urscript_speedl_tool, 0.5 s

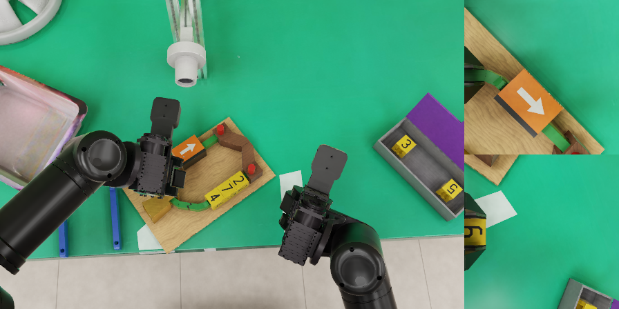R 149 914 227, 19 86 47, 92 1 -39, 30. L -131 952 275, 2 98 19, 99 1 -15, 12. Camera 978, 0 94 33, 100 0 0

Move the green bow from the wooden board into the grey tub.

speedl(in_tool([-0.028, -0.005, 0.043, 0.00, 0.00, -0.02]), a=5) # right
rq_move(210) # right
speedl(in_tool([0.007, 0.001, -0.111, -0.37, 0.41, -0.10]), a=5) # left
rq_move(255) # left
